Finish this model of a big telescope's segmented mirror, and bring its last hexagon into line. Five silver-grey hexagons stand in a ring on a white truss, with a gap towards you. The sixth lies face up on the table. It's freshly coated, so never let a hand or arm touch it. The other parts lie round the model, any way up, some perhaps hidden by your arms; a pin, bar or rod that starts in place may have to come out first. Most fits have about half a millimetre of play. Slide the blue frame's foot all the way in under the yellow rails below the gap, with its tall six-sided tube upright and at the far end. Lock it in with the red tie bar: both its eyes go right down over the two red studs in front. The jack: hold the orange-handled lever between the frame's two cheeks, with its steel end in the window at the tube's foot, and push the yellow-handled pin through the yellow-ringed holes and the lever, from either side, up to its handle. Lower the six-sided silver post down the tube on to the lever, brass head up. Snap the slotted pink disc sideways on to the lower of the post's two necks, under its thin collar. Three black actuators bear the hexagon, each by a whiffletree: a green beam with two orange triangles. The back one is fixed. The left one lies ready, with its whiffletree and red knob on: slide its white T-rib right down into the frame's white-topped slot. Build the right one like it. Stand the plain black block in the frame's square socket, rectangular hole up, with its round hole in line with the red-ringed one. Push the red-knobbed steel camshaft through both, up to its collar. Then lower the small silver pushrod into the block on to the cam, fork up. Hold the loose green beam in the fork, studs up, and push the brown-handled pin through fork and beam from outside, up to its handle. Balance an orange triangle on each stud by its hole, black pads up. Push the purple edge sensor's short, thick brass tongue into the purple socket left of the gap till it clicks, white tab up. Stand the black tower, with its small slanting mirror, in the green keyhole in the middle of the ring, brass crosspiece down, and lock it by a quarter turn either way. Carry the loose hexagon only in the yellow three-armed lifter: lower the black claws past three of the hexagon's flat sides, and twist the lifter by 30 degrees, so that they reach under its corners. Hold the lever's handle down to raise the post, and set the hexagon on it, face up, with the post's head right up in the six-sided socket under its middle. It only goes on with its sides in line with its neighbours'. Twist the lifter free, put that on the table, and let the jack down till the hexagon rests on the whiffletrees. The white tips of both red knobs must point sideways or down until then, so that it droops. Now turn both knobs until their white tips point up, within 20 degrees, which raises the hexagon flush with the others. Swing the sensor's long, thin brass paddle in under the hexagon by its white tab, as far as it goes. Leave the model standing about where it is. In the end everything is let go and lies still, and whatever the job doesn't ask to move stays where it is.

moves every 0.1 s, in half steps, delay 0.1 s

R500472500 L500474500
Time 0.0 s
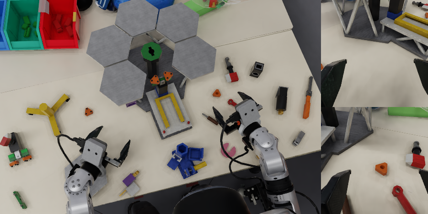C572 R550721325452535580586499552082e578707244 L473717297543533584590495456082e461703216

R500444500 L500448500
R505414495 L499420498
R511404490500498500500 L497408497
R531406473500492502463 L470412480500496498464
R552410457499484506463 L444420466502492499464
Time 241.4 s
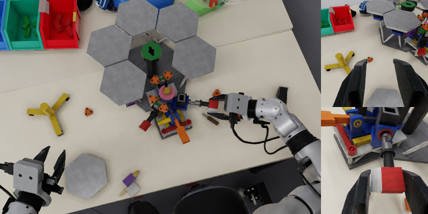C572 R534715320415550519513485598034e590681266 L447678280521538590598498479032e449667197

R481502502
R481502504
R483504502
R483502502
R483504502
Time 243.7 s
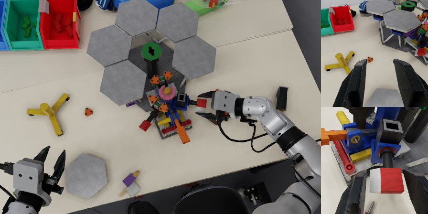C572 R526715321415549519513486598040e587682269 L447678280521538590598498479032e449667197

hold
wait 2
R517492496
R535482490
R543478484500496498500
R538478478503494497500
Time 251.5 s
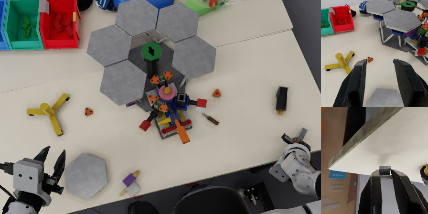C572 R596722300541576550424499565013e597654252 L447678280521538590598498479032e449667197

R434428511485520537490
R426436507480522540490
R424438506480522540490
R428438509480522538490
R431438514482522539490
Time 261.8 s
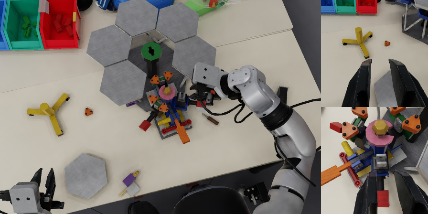C572 R522699323431572508518507598019e576672280 L436693269494540591600495509021e457677188

R540474487505514512500 L470560464493474502500
R549474485508520516500 L470562462493474502500
R547470485508520516500 L472560462494474501500
R545466484510520517500 L472560462492474500500
R549464485512524517500 L467564459492472500500
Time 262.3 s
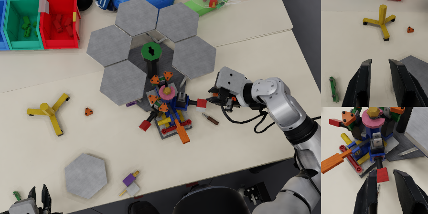C572 R534696320428566521532505595019e587674271 L428706261475544586595496530021e464683184

R549468485512522517500 L470560462494474501500
R548462487514522520500 L470558464494474501500
R552462490514524518500 L468560461494474501500
R550462490514522518500 L470558464494476501500
R550460490515522516500 L470558462494474501500
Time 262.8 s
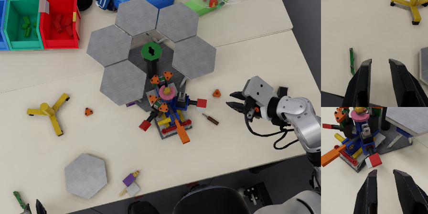C572 R547692316427556539549504587019e595678260 L420719252457547577586497550021e469688184

R550464490513522515500 L474556465494476501500
R546470491511520513500 L477550468494478501500
R534476494510514511500 L483538475494484501500
R531482493508512508500 L493520488496492501500
R529486493506512508500 L501508496
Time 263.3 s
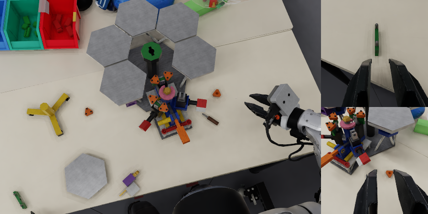C572 R557687314429545554562503579019e598682251 L414728245445550567577498564021e472693185

R527488492504512507500 L506502501
R522490493503510505500 L506502501
R520494493501508504500 L505502503
R518498494501506504500 L505502503
R518498494501506504500 L505500503
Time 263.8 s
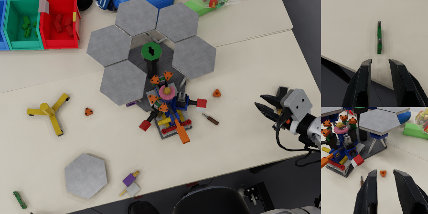C572 R561685313431541560567503574019e598684247 L414729245445550567577499564021e472693185

R516498494501506502500 L503500503
R512498495
R507502496
R503504497
R503506497
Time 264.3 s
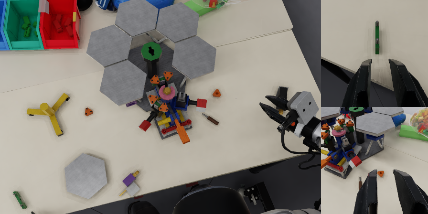C572 R563684313432538562569503573019e598685246 L414729246445550567577499563021e472693185

R502506499
R502506499
R500504498
hold
hold
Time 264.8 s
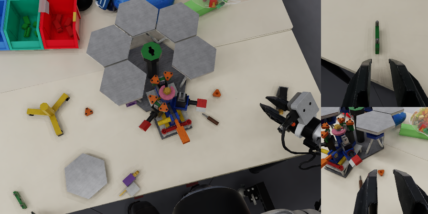C572 R564684312432539562569504573019e598685245 L414729246445550567577499563021e472693186

hold
L489508510
L481514518500502498500
L476516523
L484508515
L488508514
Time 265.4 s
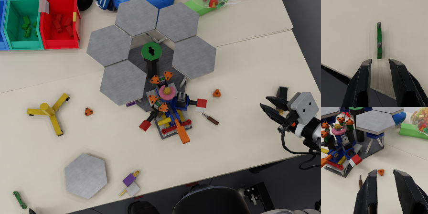C572 R564684312432539562569504573019e598684245 L411731248446550567577498563021e469694189

L490506516
L487506519500504502500
L490504516
L490502516
L492502517
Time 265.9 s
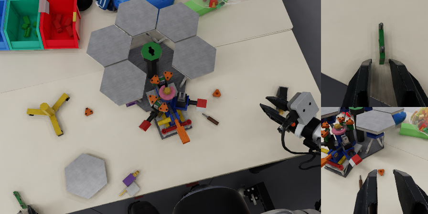C572 R564684312432539562569504573019e598684245 L409734251446551567578499563021e467696191

L489504518
L492500515
L496498509502502500480
L498494508502502500480
L498494508502502500493
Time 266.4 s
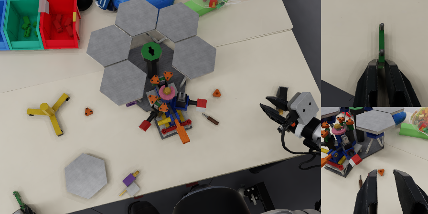C572 R564684312432539562569504573019e598684245 L408735251447551567578499563006e466696193

L498494508502502500495
L498492510501502502495
L499494506502500500495
L499496504
L501498504
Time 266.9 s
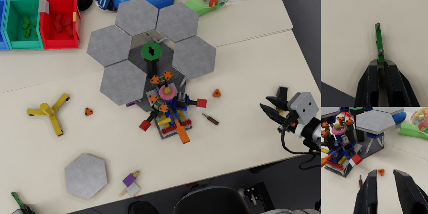C572 R564684312432539562569504573019e598684245 L408735252447551568578499562006e466696193

hold
hold
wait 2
L501478502
L505456503
L524448527505506497495
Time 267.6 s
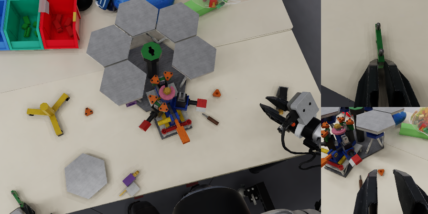C572 R564684312432539562569504573019e598684245 L408731253447551568579499562006e466696193

L541458541510510492495
L543470543510512492495
L544470546510512492495
L550470549508512492495
L555466554510512492495
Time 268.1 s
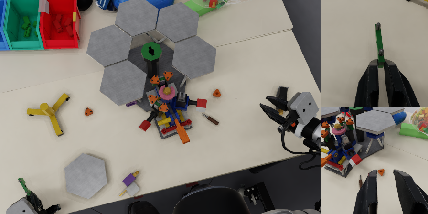C572 R564684312432539562569504573019e598684245 L418723263455549575583492555006e465695192

L557466555510512492495
L559466553510514492495
L561468552510514492495
L562466550510514494495
L564464551510514494495
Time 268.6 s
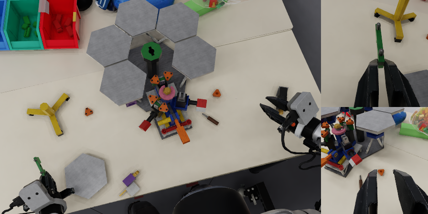C572 R564684312432539562569504573019e598684245 L429714275463543582587485547006e464697196

L564466549509514496495
L564466549511514497495
L567466547511514498495
L567466545511514498495
L570466544509514498495
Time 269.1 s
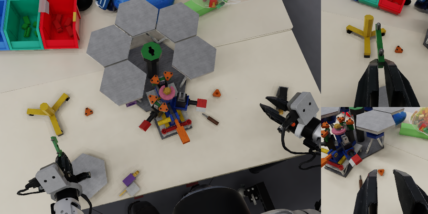C572 R564684312432539562569504573019e598684245 L444704287472534590591482536006e461700204

L570468542509514498495
L572470542508516500495
L573472540508516500495
L577472539506518499495
L577474539506518501495
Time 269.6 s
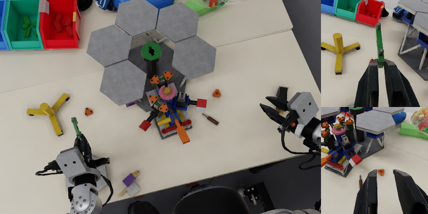C572 R564684312432539562569504573019e598684245 L456696295479527594595481526006e460702214

L579478538504520501495
L582482536502520500495
L582484534500520500495
L585490533496520501495e497492563
L587494531494522501495e501488564
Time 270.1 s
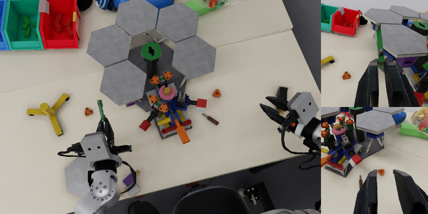C572 R564684312432539562569504573019e598684245 L474689304492523597598484512006e460702228

L582500528492522500495
L582504526490520500495
L586508527487522501495
L590510526487524501495
L589516524487522503495
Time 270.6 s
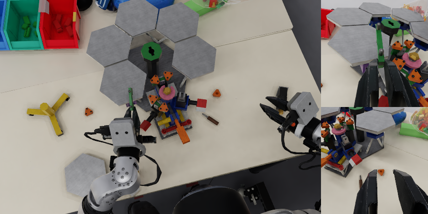C572 R564684312432539562569504573019e598684245 L490688309504527596599484500006e462700241

L591518522486522507495
L591518522487520509495
L589524522486518513495
L579528521486514515495e534482545
L566526518488510516495e530480538
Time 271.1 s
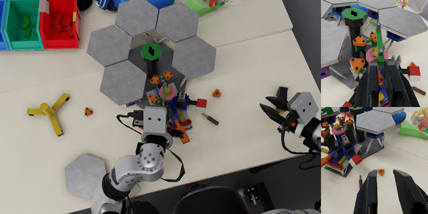C572 R564684312432539562569504573019e598684245 L508692313516537592599490487006e469698251

L544516513493506511495
L535518510492506508495
L530516511494504509495
L526518512494504509495
L522512510496504507495
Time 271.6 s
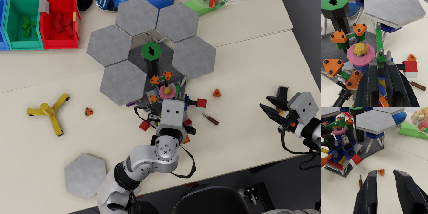C572 R564684312432539562569504573019e598684245 L514698315515545588599496486006e473696255

L517510508497504505495
L517508506
L517508506501504504495
L515508506
L516510504500502502495
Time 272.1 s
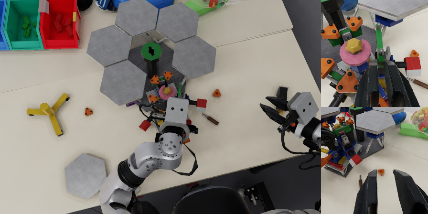C572 R564684312432539562569504573019e598684245 L514701316513548587599499486006e474696256

L514508503
L512502503
L512496501
L512496501
L512494501
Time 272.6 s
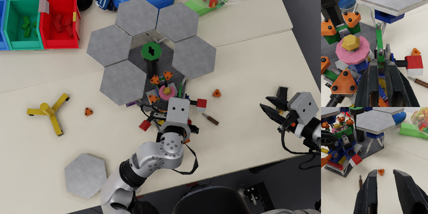C572 R564684312432539562569504573019e598684245 L515703316513549586599499486006e475696256

L512494501
L508494502
L506494501
L504496501
hold
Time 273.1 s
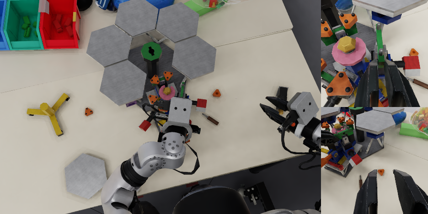C572 R564684312432539562569504573019e598684245 L516703316514548587599499485006e475696256

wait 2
L500502500500502502495
L500504498497500503495
L500508498
L499510498
L500510498
L498512500
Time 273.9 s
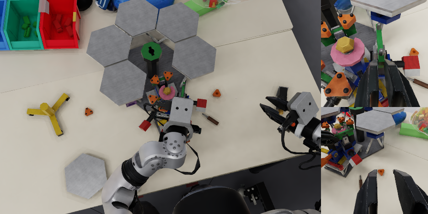C572 R564684312432539562569504573019e598684245 L517703316513549586599500485006e475696256

L498514500
L498516500
L498516500
L498516500
L496512499
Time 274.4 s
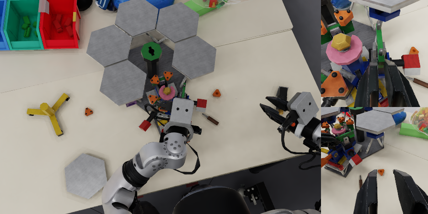C572 R564684312432539562569504573019e598684245 L517705317513548586599500485006e475697256

L499510498
L499508498
L499506498
L499506498
L499506498
L499506498
